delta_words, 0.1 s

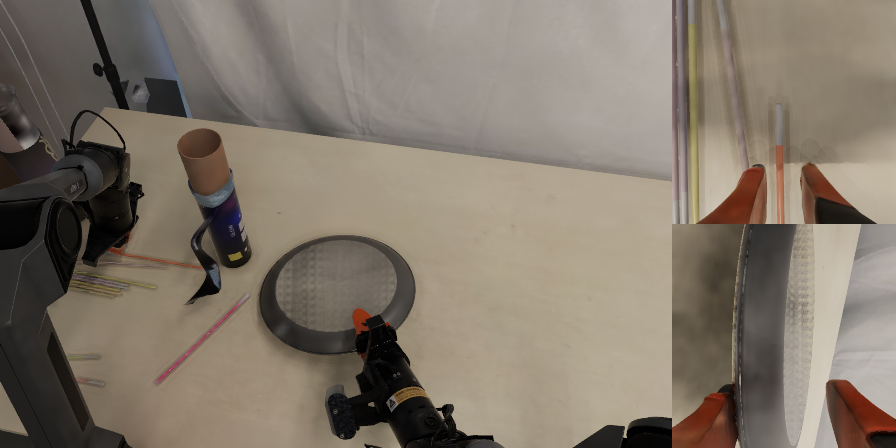R 41 641 276, -31 44 84, -20 -90 39, 47. L -389 688 470, -27 96 5, 20 1 98, 15. Camera 725, 0 80 60, 100 0 0

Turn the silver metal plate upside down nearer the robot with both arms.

R left 1 down 3 away 4 tipnear 2 cw 2 tipleft 1 open 17 L right 0 close 1
